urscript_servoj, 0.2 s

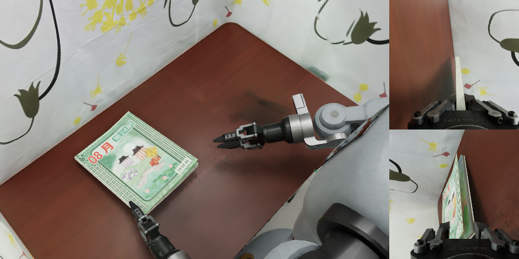R joints -86 43 -2 117 107 -5 2, 356 -34 99, 64 69 -32, -16 -29 -94, 37. L joints 108 -68 -25 -104 -103 -7 19, 398 241 58, 98 -12 -16, 15 -11 98, 13. Camera 58 346 953, 37 -36 -85, -70 -72 0
servoj([-1.5093, 0.7522, -0.0434, 2.0417, 1.8693, -0.0946, 0.0282]) # right
rq_move(162) # right
servoj([1.8887, -1.1783, -0.4343, -1.8164, -1.8014, -0.1302, 0.3261]) # left
rq_move(223) # left

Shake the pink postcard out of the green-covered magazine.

servoj([-1.5784, 0.7046, -0.0173, 2.0656, 1.8522, -0.0526, -0.0185]) # right
rq_move(148) # right
servoj([1.8912, -1.1759, -0.4234, -1.8271, -1.7492, -0.1622, 0.3327]) # left
rq_move(255) # left
